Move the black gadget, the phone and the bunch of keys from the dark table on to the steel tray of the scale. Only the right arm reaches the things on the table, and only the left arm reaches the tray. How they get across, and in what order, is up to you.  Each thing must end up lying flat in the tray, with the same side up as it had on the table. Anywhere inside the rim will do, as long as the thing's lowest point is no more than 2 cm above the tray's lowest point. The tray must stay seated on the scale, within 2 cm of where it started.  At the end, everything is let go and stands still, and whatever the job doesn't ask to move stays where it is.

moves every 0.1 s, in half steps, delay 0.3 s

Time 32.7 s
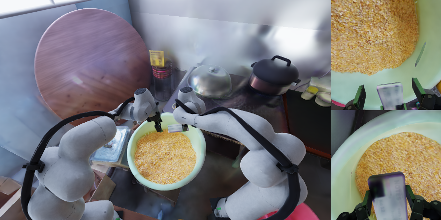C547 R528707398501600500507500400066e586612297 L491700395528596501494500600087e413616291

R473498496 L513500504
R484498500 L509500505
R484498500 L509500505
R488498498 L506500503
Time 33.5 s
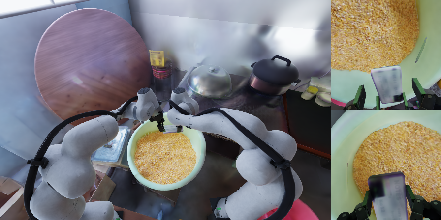C547 R519707397501600500507500400066e583613299 L495700395528596502494500600087e414616293

R494498501 L504502503
hold
hold
hold
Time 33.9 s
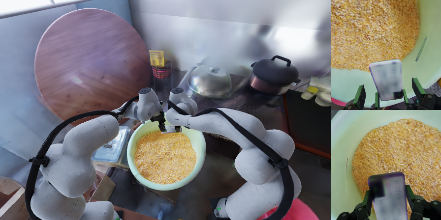C547 R516707397501600500507500400066e582613300 L497700395528596501494500600087e414617294

hold
hold
hold
hold
L504510497
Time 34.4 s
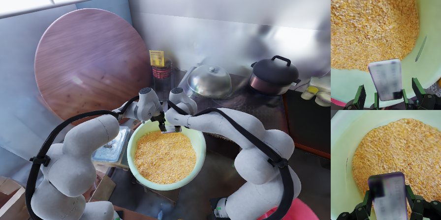C547 R516707397501600500507500400066e582613300 L497700395528596502494500600087e414617294

L509520495502498500500
L510526499
L508526499502496500500
L504520501
L506518501
